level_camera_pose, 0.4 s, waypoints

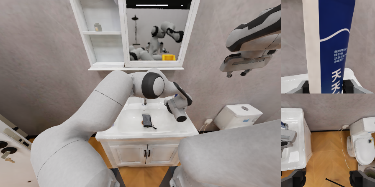R 569 183 480, 17 98 10, 99 -16 -6, 60. L 332 529 678, 14 15 98, 99 4 -15, 39. Camera 612, 0 55 83, 100 0 0
R642546370517598510599484494060 L583632419514515598599504485039

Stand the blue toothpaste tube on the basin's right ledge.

R642546370516598510599484494060 L584643420515515598599501485033
